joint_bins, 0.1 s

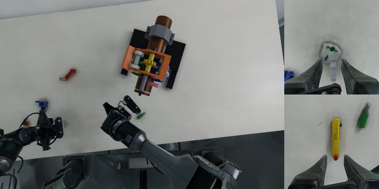R joints 59 129 -96 10 61 107, 212 93 56, -6 10 -99, -80 -61 -1, 36. L joints 24 93 -30 8 32 105, 183 403 27, -1 7 -100, -100 -8 0, 41. Camera 296 -17 696, 2 1 -100, -5 -100 -1

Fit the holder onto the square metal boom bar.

128 128 128 128 128 128 93 128 128 128 128 128 128 106
